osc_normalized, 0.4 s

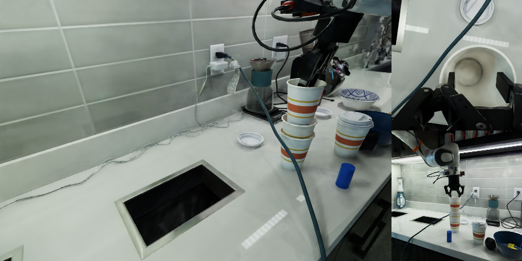R 605 169 242, 18 18 -97, 71 -70 0, 53. Camera 97 429 397, 89 4 -46, 1 -100 -6

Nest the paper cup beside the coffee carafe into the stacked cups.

[0.000, -0.003, -0.200, 0.000, 0.000, 0.000, -0.24]
